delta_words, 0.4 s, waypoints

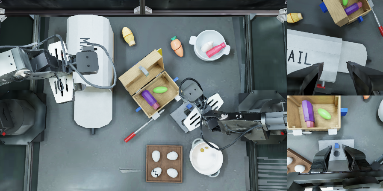R 181 798 48, -24 93 29, 78 1 63, 34. L -177 612 121, 29 96 4, 18 -1 -98, 41. Camera 851, 1 99 11, 100 -1 0

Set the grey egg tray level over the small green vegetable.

R right 1 down 16 tipaway 0 close 1 L right 0 open 1
